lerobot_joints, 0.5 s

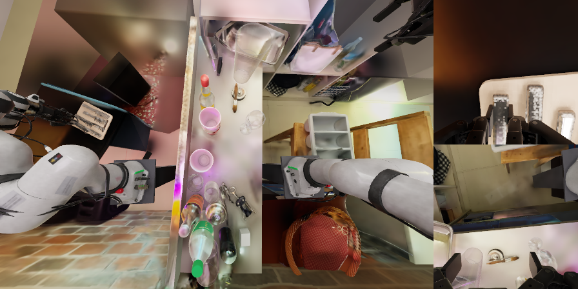R joints -1 -33 4 -127 9 95 102, 376 -412 637, 2 10 -100, -98 17 0, 90. L joints 50 71 9 -70 -12 127 0, 360 1023 32, -10 -19 -98, 89 -45 -1, 21. Camera 58 22 905, 13 -3 -99, -2 -100 3
{"right_j1.pos": -0.6, "right_j2.pos": -33.2, "right_j3.pos": 4.1, "right_j4.pos": -126.5, "right_j5.pos": 8.6, "right_j6.pos": 95.0, "right_j7.pos": 102.2, "right_grip.pos": 100, "left_j1.pos": 50.5, "left_j2.pos": 71.3, "left_j3.pos": 8.5, "left_j4.pos": -69.8, "left_j5.pos": -12.0, "left_j6.pos": 126.9, "left_j7.pos": -0.5, "left_grip.pos": 23}

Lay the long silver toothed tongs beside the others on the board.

{"right_j1.pos": -0.6, "right_j2.pos": -33.2, "right_j3.pos": 4.1, "right_j4.pos": -126.5, "right_j5.pos": 8.6, "right_j6.pos": 95.0, "right_j7.pos": 102.2, "right_grip.pos": 100, "left_j1.pos": 50.8, "left_j2.pos": 72.1, "left_j3.pos": 8.5, "left_j4.pos": -68.7, "left_j5.pos": -12.2, "left_j6.pos": 127.1, "left_j7.pos": -0.6, "left_grip.pos": 0}
